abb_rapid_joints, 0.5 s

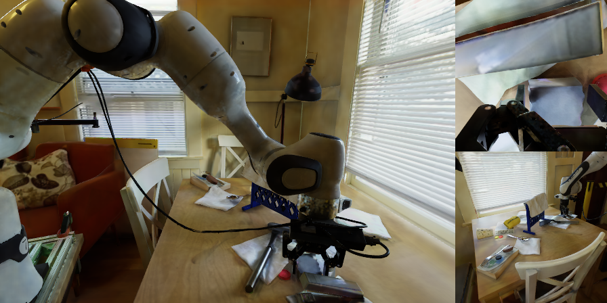R joints -14 45 -1 -94 1 139 -67, 658 -171 21, -1 1 -100, -80 60 1, 70. Camera 286 -528 430, 38 90 -21, 92 -39 1
MoveAbsJ [-14.1,45.4,-0.8,-94.1,1.2,139.4,-67.4], vmax, fine, tool0;
g_MoveTo 70.4;

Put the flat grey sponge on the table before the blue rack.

MoveAbsJ [-14.1,45.4,-0.8,-94.1,1.2,139.3,-67.4], vmax, fine, tool0;
g_MoveTo 26.3;
